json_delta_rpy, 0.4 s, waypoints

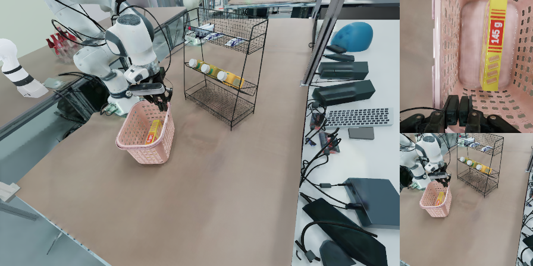R 381 -92 166, -2 2 -100, -91 -41 1, 0. Camera 845 -544 655, -36 56 -75, 90 42 -12

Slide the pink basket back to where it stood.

{"arm": {"position": {"x": 21.7, "y": 31.6, "z": -3.1}, "rotation": {"roll": -1.2, "pitch": -1.1, "yaw": -0.9}}}
